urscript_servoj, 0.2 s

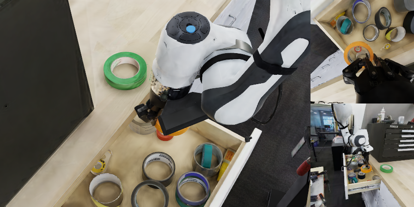R joints -5 19 6 -138 -23 167 64, 532 23 19, 17 -5 -98, 67 74 8, 19. Camera 369 470 756, 20 -54 -82, -93 -36 0
servoj([-0.0901, 0.3316, 0.0996, -2.4108, -0.3950, 2.9121, 1.1163])
rq_move(196)

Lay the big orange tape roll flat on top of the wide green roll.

servoj([-0.2482, 0.2228, 0.2558, -2.3542, -0.2338, 2.7100, 0.7186])
rq_move(254)
